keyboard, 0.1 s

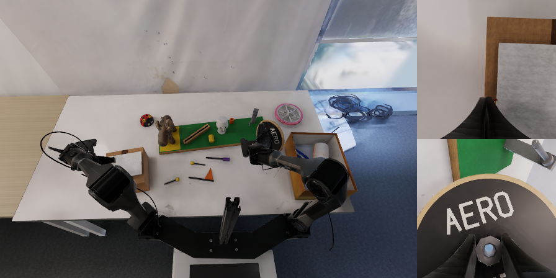R 250 813 536, 39 59 70, -19 -70 69, 23. L -467 827 405, -5 97 26, 98 0 20, 0. Camera 966, -1 84 55, 100 1 0

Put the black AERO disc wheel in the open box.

R> d11 r3 s1 i2 e5 j4 x23
